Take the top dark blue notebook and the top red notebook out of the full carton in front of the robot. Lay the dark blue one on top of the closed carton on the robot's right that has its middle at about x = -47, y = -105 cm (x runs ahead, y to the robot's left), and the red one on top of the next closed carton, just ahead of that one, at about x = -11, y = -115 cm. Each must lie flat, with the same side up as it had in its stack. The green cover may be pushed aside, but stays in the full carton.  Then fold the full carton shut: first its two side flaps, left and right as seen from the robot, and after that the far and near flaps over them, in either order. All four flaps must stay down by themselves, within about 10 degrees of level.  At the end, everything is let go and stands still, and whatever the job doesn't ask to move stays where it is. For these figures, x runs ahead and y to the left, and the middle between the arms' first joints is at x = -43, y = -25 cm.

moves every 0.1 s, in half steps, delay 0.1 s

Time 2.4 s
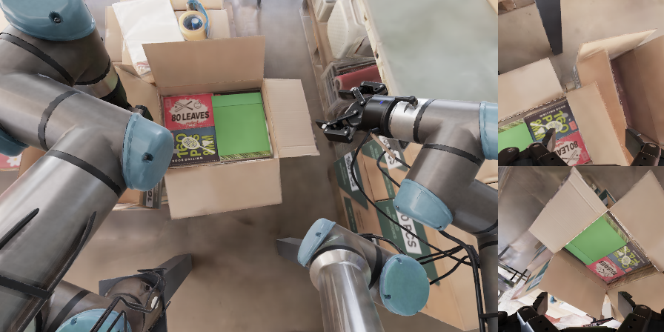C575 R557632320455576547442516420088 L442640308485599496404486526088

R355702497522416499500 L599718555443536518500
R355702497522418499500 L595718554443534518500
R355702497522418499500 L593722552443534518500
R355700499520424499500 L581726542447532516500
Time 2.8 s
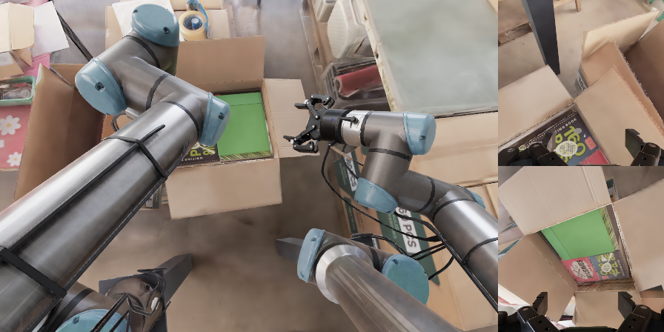C575 R540656321441573536472524407088 L454666315475594476411488543088

R354700501518428501500 L572732535451530515500
R356690505516438500500 L546730515460524512500
R357682509512448500500 L527726498468520509500
R365662512508464499500 L505704482479512507500
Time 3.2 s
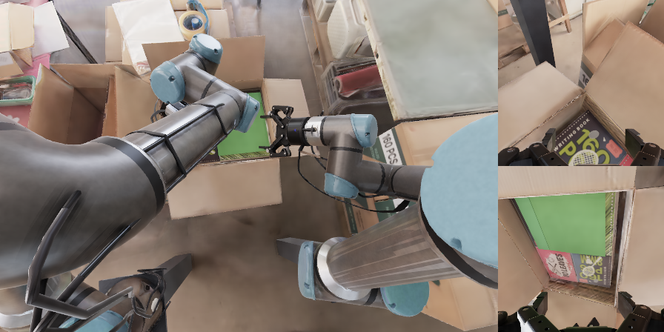C575 R523680322433570522501531405088 L462693319466585461417492556088

R375644514506476499500 L488686472487508504500
R393620515504488501500 L482654471494504501500
R409600513502494500500 L480630473
R432574510 L485598480
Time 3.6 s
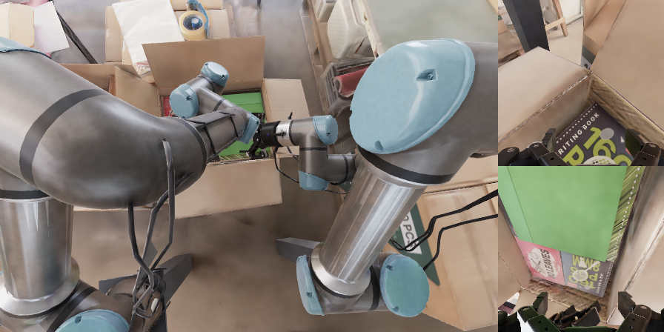C575 R508697324430570516513534407088 L462715317462582457420495560088

R448554509 L488572486
R467534505 L493546491
R481520503 L495528495
R490512503 L496516497
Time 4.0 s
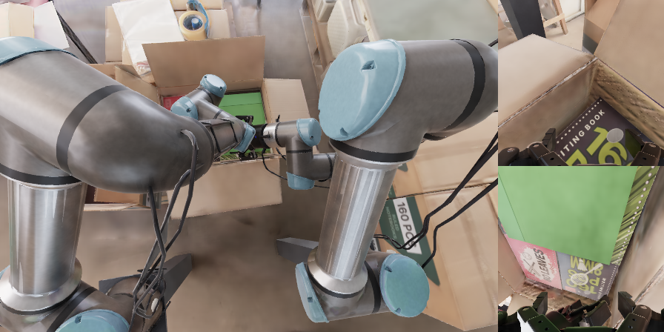C575 R501705325430570516513534407088 L461725315462582457420495560088

R496506501 L496510497
R498504500 L498506498
L498504498
hold
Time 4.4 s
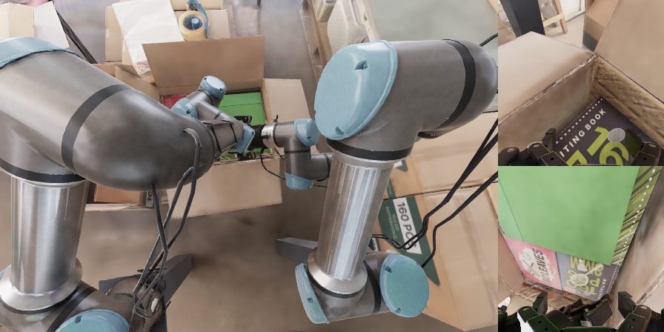C575 R500706325430570516513534407088 L461726315462582457420495560088

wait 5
L500510488
L498522475
L498532475
L501536478
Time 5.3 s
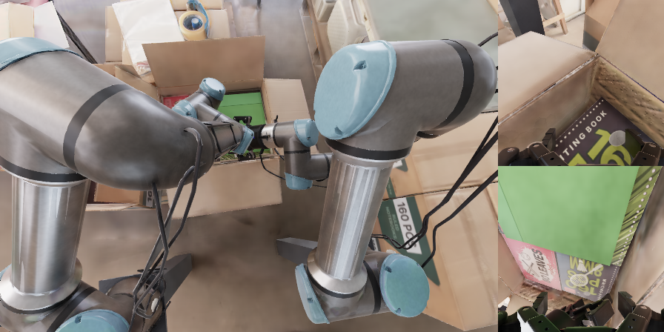C575 R500706325430570516513534407088 L460728314462582457420495560088

L502536484
L503532490
L503524494
L502518498
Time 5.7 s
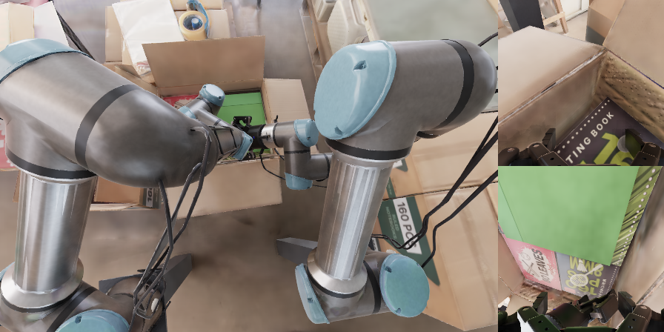C575 R500706325430570516513534407088 L460732311462582457420495560088

L501510506
L500506512
L501502520
L498502524
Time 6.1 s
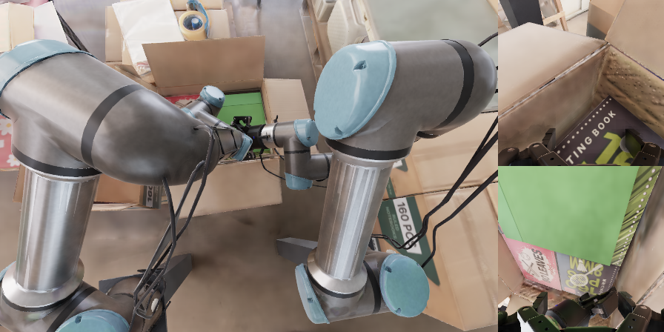C575 R500706325430570516513534407088 L460733312462582456420495560088

L499502522
L499500520
L500500514
L501498510
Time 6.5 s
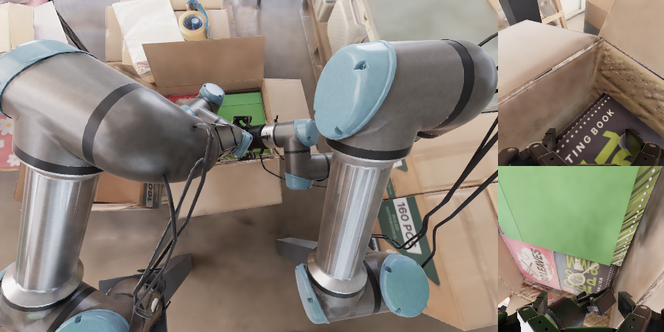C575 R500706325430570516513534407088 L460734314462582456420495560088

L501484506
L502468502
L503462508507512495500
L504458517514522490500
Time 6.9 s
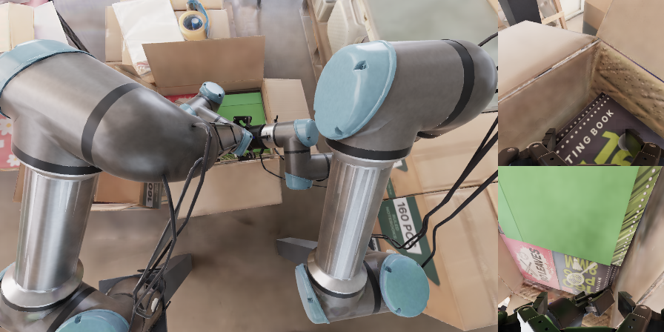C575 R500706325430570516513534407088 L460732314462582456420495560088

L508468525526546477500
L515478535536566465500
L523490538542586450500
L529498539545598440500
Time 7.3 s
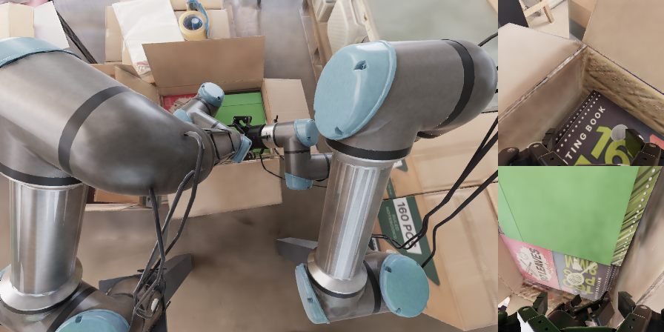C575 R500706325430570516513534407088 L460729317464588470430496572088

L533504535540600433500
L536508530534600432500
L533510521527582443500
L526512514519566454500
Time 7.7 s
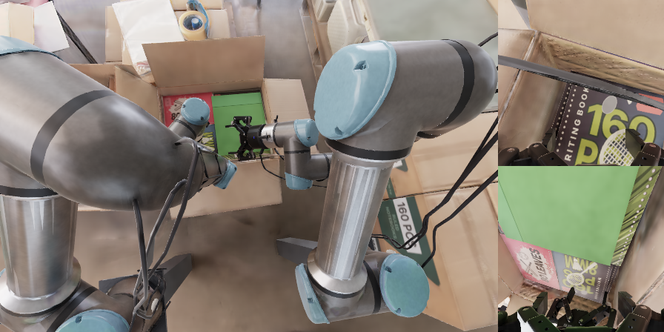C575 R500706325430570516513534407088 L464730321482598496463497593088

L518514503513544470500
L513516496507526483500
L507518493503514490500
L505520493501506496500
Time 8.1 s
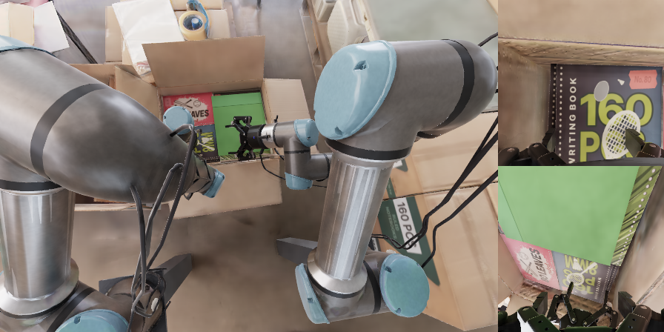C575 R500706325430570516513534407088 L466732322498600505484495599088

L503520496
L502518498
L500514498
L500510498
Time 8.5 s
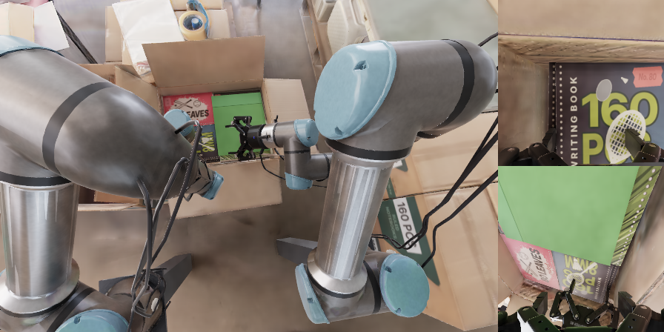C575 R500706325430570516513534407088 L466734322499600505485494599087

L500506498
L500504498
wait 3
L502502502500498500500
L501504508500496500500
L500504512
L500502516
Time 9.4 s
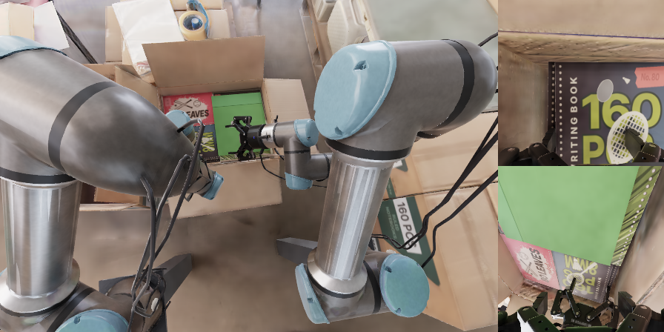C575 R500706325430570516513534407088 L466735322499600505485495599088

L500500514
L500498512
L501490510
L501484510
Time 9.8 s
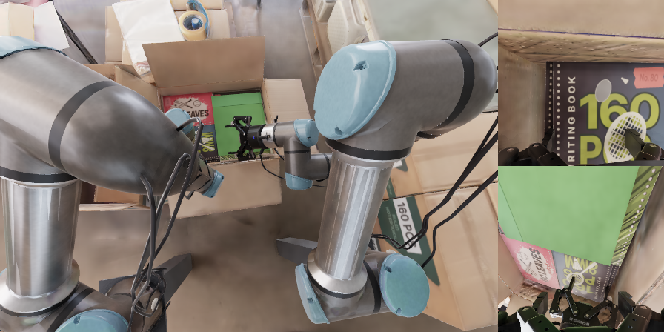C575 R500706325430570516513534407088 L466735322499600505484495599088

L503472510
L503460510
L504450513
L502444514
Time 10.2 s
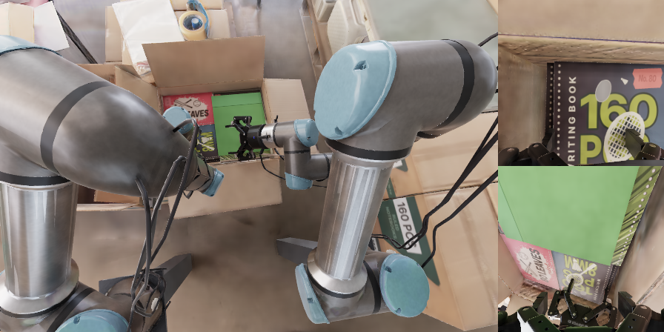C575 R500706325430570516513534407088 L466733323498600504484496599088

L501440518
L501438520
L500438524
L500440524
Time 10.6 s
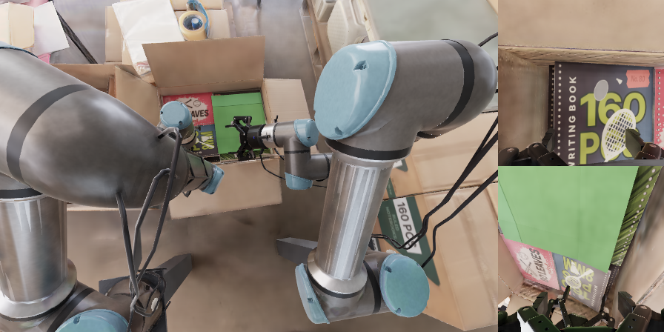C575 R500706325430570516513534407088 L466727323498600504484496599088

L500446526
L500450526
L500458524
L501466522
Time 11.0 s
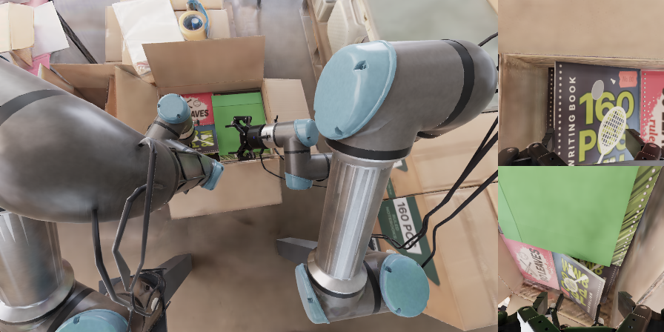C575 R500706325430570516513534407088 L466721325498600504484496599088

L501474518
L502482514
L502486512
L503490510
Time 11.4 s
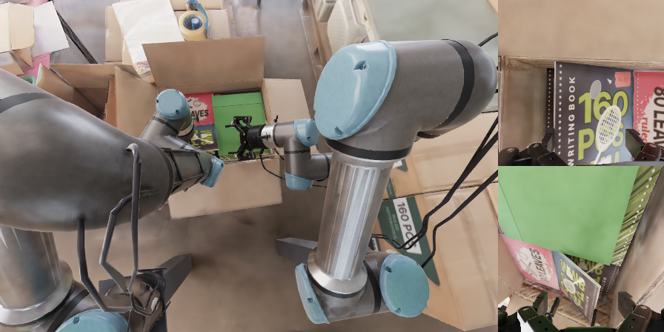C575 R500706325430570516513534407088 L465719326498600504484496599088

L503492508
L503494508
L503494508
L503494508
L503494508
L503494508
L503494508
L503494508
R479512507500498500500 L503494508
R458526514 L503494508
R439544517 L503494508
R426560519 L503494508
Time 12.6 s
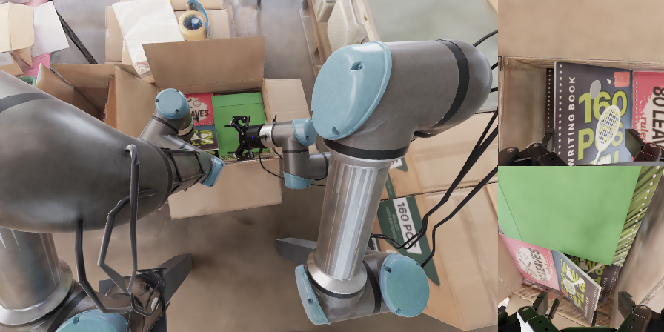C575 R498707326430570515514534407088 L465718326498600504484496599088

R424566519 L503494508
R424570519 L503494508
R434560523 L503492505
R442550524 L504490499
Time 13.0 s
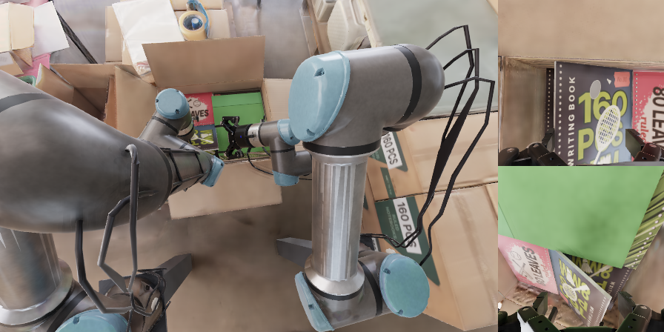C575 R490714328430570515514534407088 L465718326498600504484496599088

R458522522500498498484 L503458494
R469498518500498498484 L503428492
R481472519500498498464 L492376489
R489452523500500500465 L481334489
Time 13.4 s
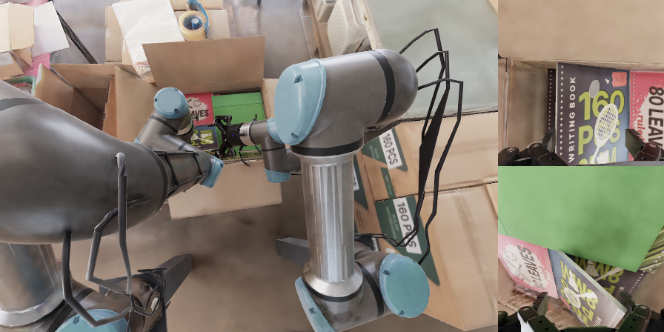C575 R484718331430570515515534407080 L465714326499600505484495599088

R491440531500500500460 L454308485
R493438535500500500461 L426296481
R494444540500500500460 L408310478
R494450542500500500464 L401328475
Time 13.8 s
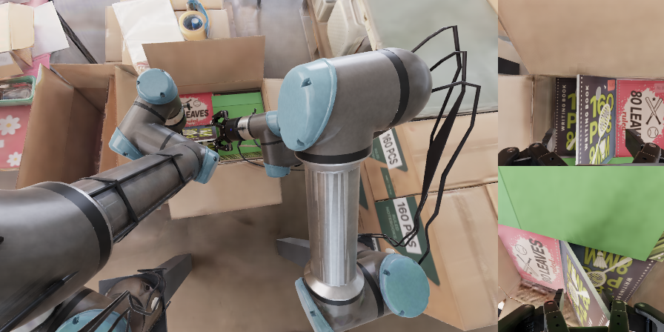C575 R483712334430570515515534407044 L461693325499600505484495599088

R496458540500500500463 L414366479
R496466538502500500468 L432398484
R498474528502500500482 L455432491
R497484520502500500485 L474458496
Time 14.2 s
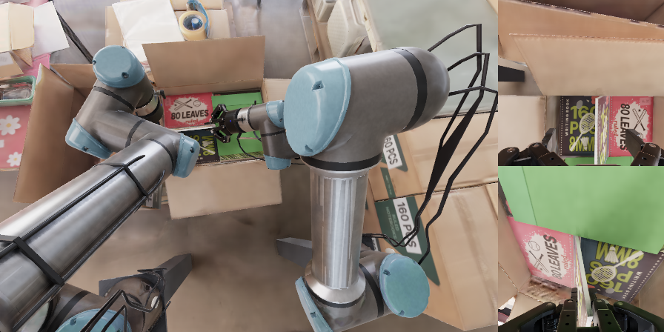C575 R483707338431570515515534407011 L450676322498600505484495599088

R498490512500500500494 L488476498
R499492508500500500494 L496486499
R499494506500500500494 L500492502
R499496504 L500494502
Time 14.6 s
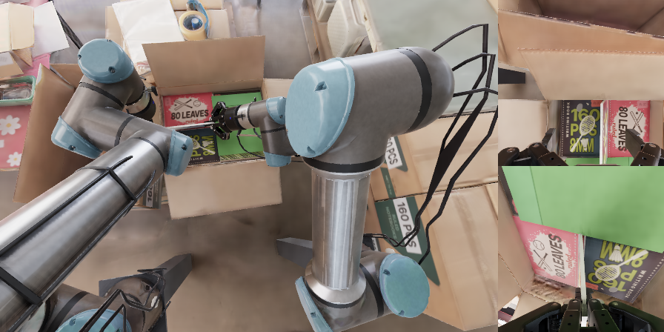C575 R482706340431571515515534407006 L448673321498600505484495599088

R499496504
hold
hold
hold
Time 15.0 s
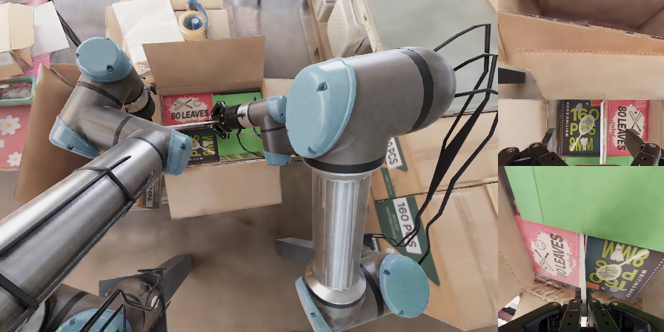C575 R482706340431570515515534407006 L448672322499600505484495599088

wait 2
R502466498
R507432497
R540396500504506501494
R573370501508512501494
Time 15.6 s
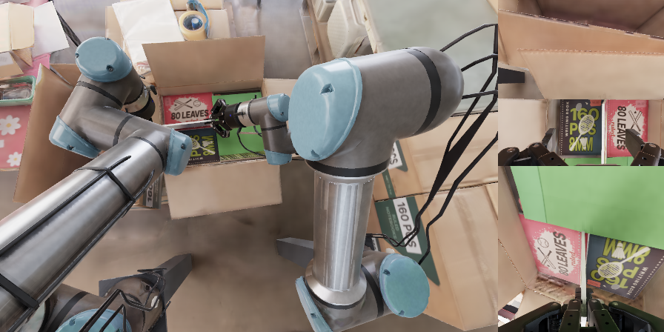C575 R483702341431570515515534407006 L448672322499600505484494599088

R616362507514522502494
R652360510518530503494
R683374517520540501494
R703388520520548499494
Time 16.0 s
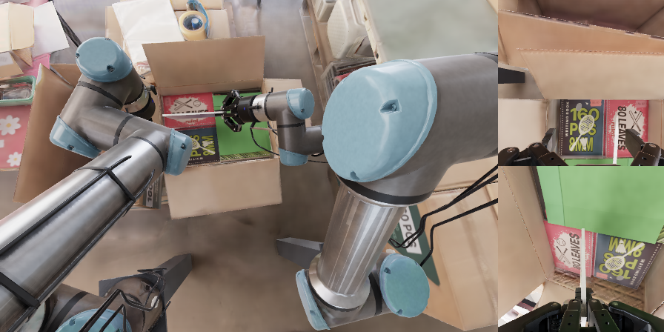C575 R495686342432569524507539408006 L448672322499600505484494599088

R719408524519556497494 L514530526
R729424526517562496494 L526560554
R736440529515568496494 L539588580
R740450529513570496494 L546604600502502498500
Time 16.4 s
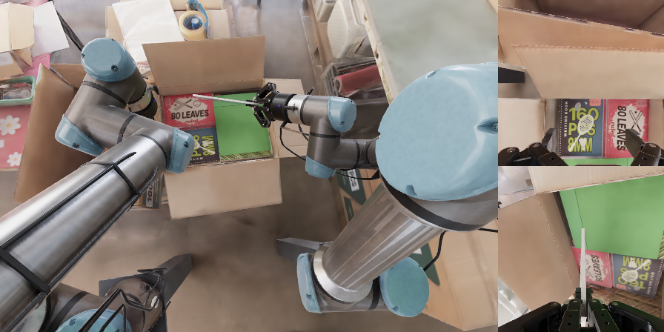C575 R521673346440567544487547412006 L449675324499600505484495599088

R744460530511574494494 L551616607
R744466530511574494494 L552620611
R747472526509578493494 L552622611
R748476520509578493494 L552624611
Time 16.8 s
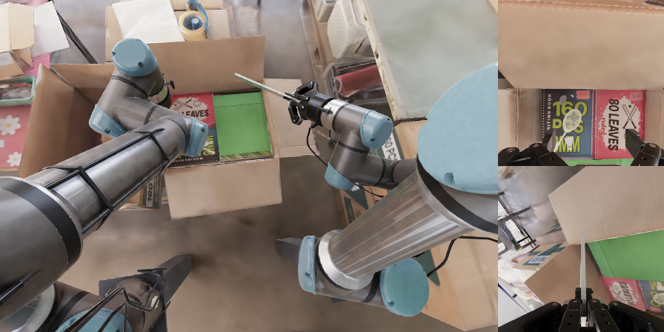C575 R550668350458565563463552423006 L455688336499600506484494599088

R749480510509582493494 L547626604
R751482501507582493494 L542630597500502498500
R749484482507584493494 L533632580
R749488468507586493494 L525634564
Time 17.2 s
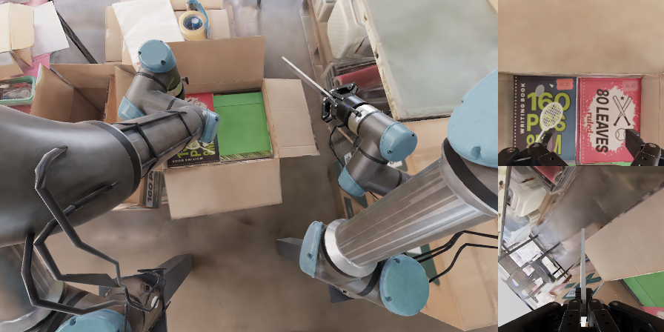C575 R580665352483563576442556441006 L460704349499600506485494599088

R746490449505588493494 L515622547
R744492435505588493494 L508612531
R737494418503590492494 L503586521
R733494403503590492494 L500566514
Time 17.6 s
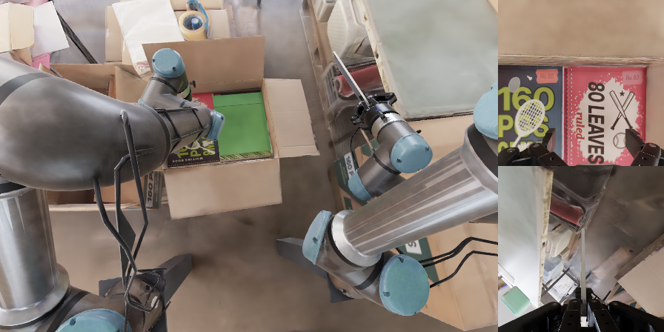C575 R610663348514561578427559467006 L463719355500600506485494599088

R725496386501590492494 L499542510
R719498373501588492494 L499524506
R709500359499588492494 L499512504
R702502350499588492494 L499506504
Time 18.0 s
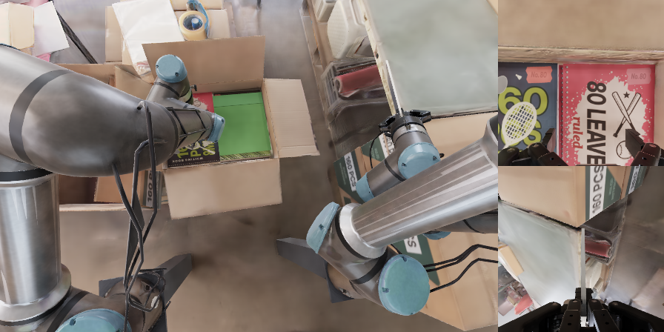C575 R638663335544559568422562496006 L463725356500600506485494599088

R694502338499588492494
R687504329499588492494
R674504317499588494494
R664506308497588493494
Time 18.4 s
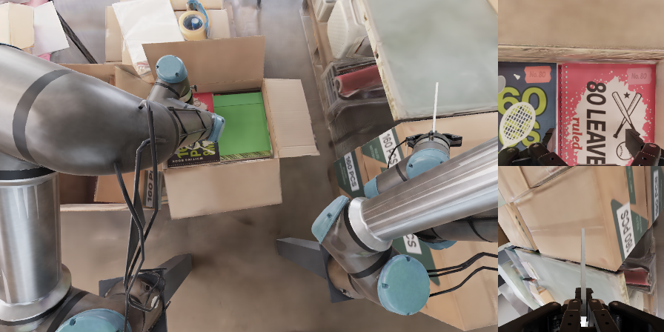C575 R662663317567557547428565524006 L463725357500600506485494599088

R649506298497588493494
R638508290497588493494
R619508279497586495494
R604508273497586495494
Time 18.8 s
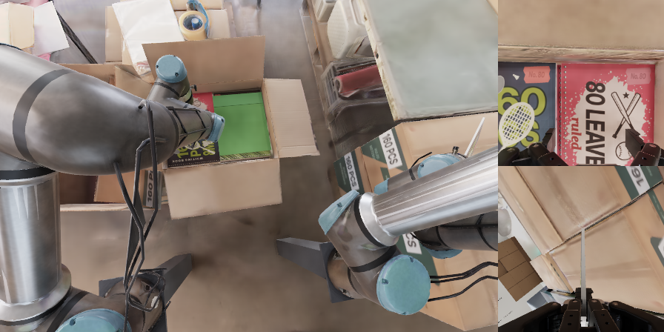C575 R682663293581556519443567547006 L463725357500600506485494599088

R587510264497584495494
R576510260494582497494
R564514259494580497494
R557516262494578497494
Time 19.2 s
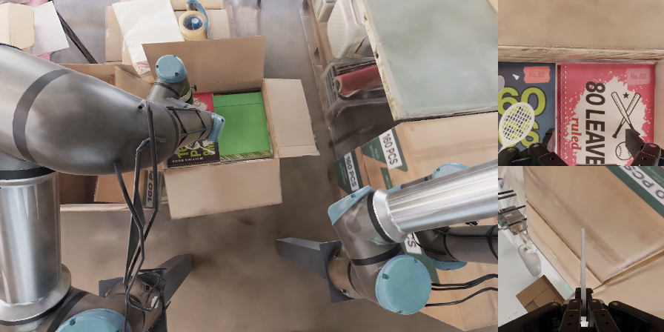C575 R694664265583554488464569563006 L463725357500600506485494599088

R547542293496566497494
R538566326496556497494
R524586380498538500494
R513598423498524500494
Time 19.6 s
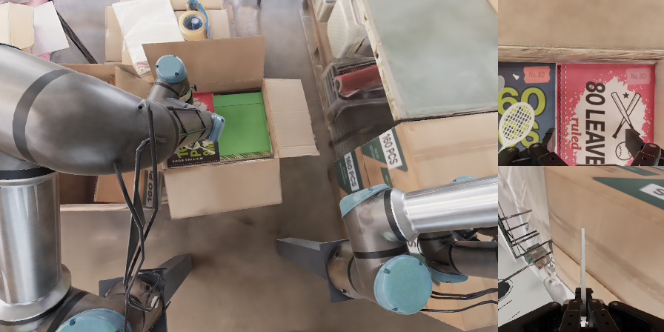C575 R700668240577553464484570569006 L463725357500600506485494599088

R506586458500514500494
R501570480500508500494
R496544489500504500516
R493524495500502500516
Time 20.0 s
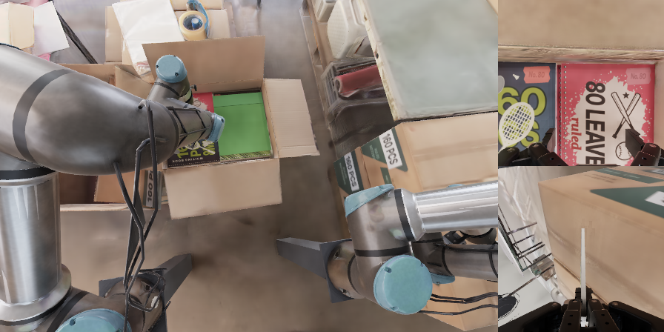C575 R702678233574552458490571570006 L463725357500600506485494599088

R492508497500500500536
R496500499500500500536
R499504504500500502540
R501512510500500502540
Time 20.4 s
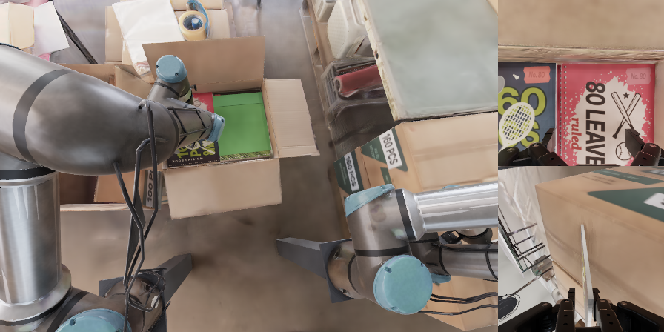C575 R701680233574552458490571570030 L463725357500600506485494599088

R504528515500500502540
R507542521500500500540
R506558527500500500531
R503568533500500500525
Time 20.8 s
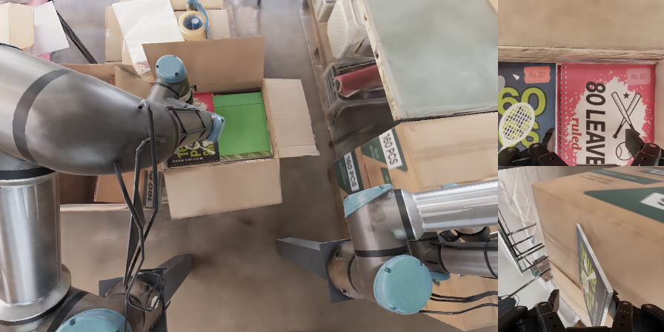C575 R702682234574552458490571570069 L463725357500600506485494599088

R499562548500500500512
R493554564500500500506
R492538553
R492526539
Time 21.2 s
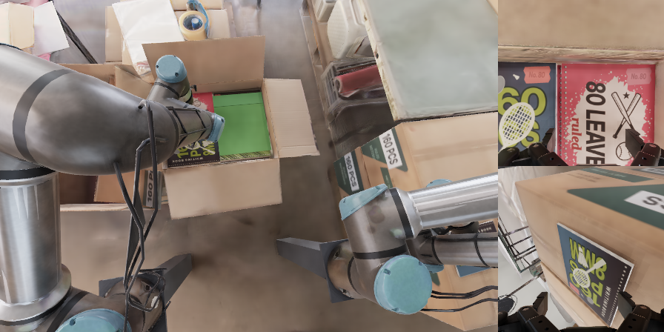C575 R702689239574552458490571570087 L463725357500600506485494599088

R495514523
R496508512
R497506506
R497504504
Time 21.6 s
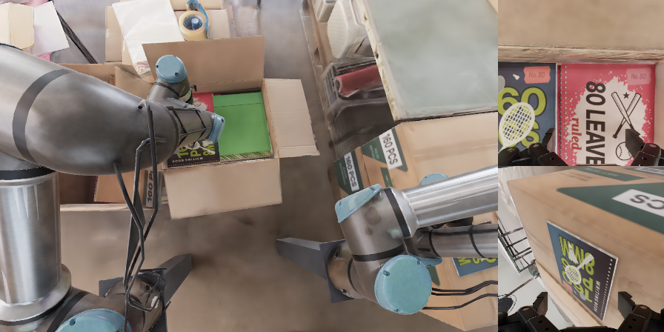C575 R702691243574552458490571570087 L463725357500600506485494599088

R498504502
hold
hold
hold
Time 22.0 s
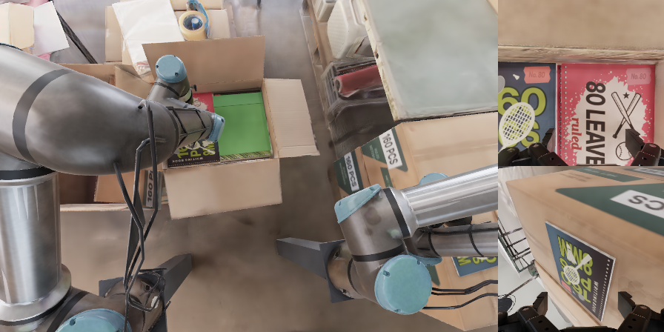C575 R701692243574552458490571570087 L463725357500600506485494599088

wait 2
R478476525502496500500 L498516500
R456454552502490502500 L496534501498500502500
R464432606508472503500 L498542502
R482418651511456506500 L498548502
R486416688515436506500 L498542502
R487418710517424509500 L498538502
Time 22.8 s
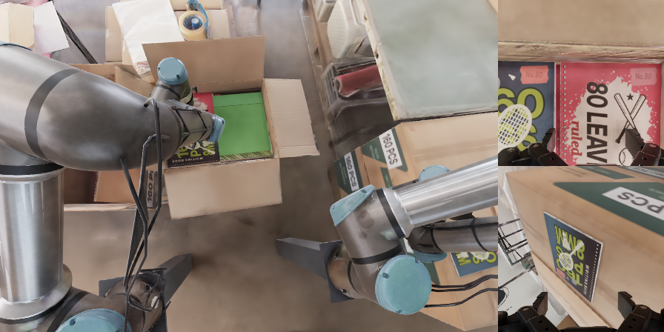C575 R698685254577554466482569570087 L462729357500600505485495599088

R461428721515412510500 L498532502
R435438725513404510500 L498528500
R405450720511398510500 L498520500
R381460715509396509500 L498514500
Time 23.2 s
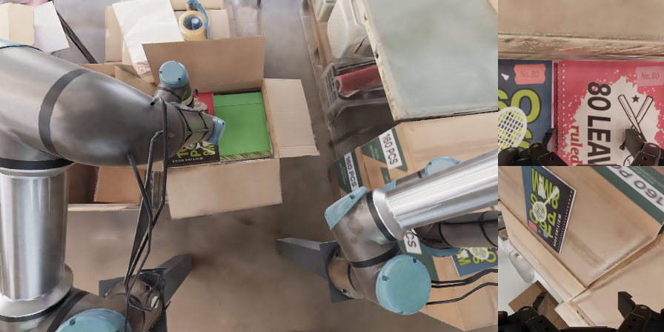C575 R695677280581559498456563564087 L462733357499600505485495599088

R362470708507394509500 L498510500
R351476700505394507500 L498506502
R340482693505394507500 L498504502
R331486687503396507500 L498502502
